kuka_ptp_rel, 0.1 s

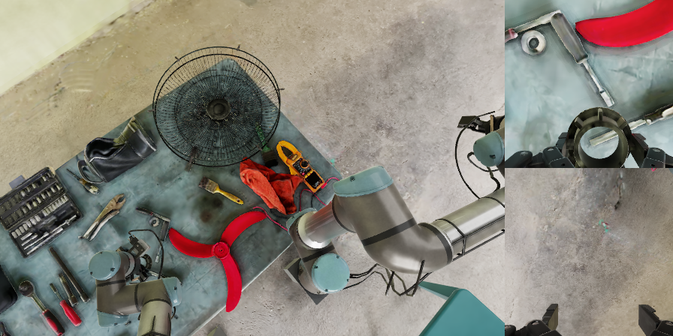R joints -16 -80 89 -109 -72 -40, 42 -919 307, 25 -25 -93, 89 45 12, 88. L joints 61 -86 129 -133 -90 234, 428 193 71, 0 0 -100, -99 -11 0, 70. Camera 173 -110 1289, 22 -18 -96, -64 -77 0

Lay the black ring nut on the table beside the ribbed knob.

L: PTP_REL {A1 -0.09, A2 -0.86, A3 0.98, A4 -0.32, A5 0.09, A6 -0.60}
L: GRIP(30.2)
